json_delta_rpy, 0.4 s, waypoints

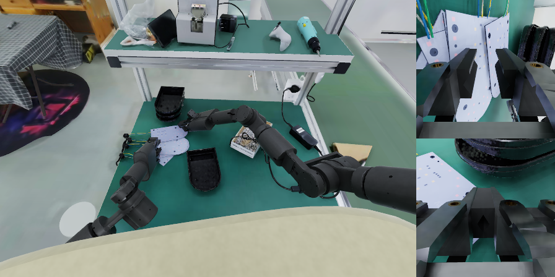R 730 18 23, 53 60 -60, 76 -65 1, 0. L 616 122 34, 81 -12 -57, 56 -6 82, 20. Base. Head -8 51. Camera 117 -8 668, 62 -9 -78, -15 -99 0

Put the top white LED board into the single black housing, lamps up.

{"right": {"position": {"x": 0.7, "y": 0.8, "z": -3.6}, "rotation": {"roll": 0.3, "pitch": 0.0, "yaw": -0.1}}, "left": {"position": {"x": -0.3, "y": 0.1, "z": 0.0}, "rotation": {"roll": 0.0, "pitch": 0.1, "yaw": 0.1}, "grip": 0.25}, "head": {"pan": 0.1, "tilt": 0.0}}
